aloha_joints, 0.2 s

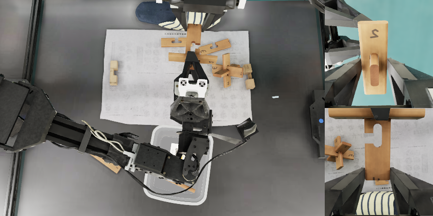R joints -27 28 -46 22 115 -105, 139 -30 284, -36 2 -93, 6 100 0, 27. L joints -17 33 -16 84 102 -19, 66 -25 273, 100 -5 -2, -2 -2 -100, 27. Camera -141 14 790, 22 3 -98, 3 -100 -2
[-0.292, 0.578, -0.279, 1.473, 1.784, -0.331, 0.45, -0.470, 0.487, -0.800, 0.383, 2.009, -1.832, 0.45]

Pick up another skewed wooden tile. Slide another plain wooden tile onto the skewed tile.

[-0.282, 0.579, -0.281, 1.475, 1.784, -0.330, 0.00, -0.436, 0.482, -0.792, 0.382, 2.006, -1.835, 0.00]
